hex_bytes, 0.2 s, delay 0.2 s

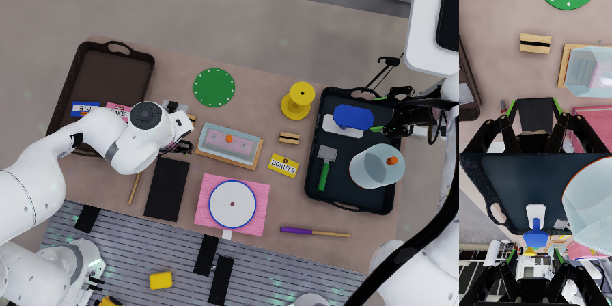R 433 901 320, -62 77 14, -22 0 -98, 87. L -185 997 235, 0 100 0, 98 0 -19, 82. Camera 1048, 0 98 22, 100 0 0

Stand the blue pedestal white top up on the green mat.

7FE8098B080080080000A7F58028A6800800800120
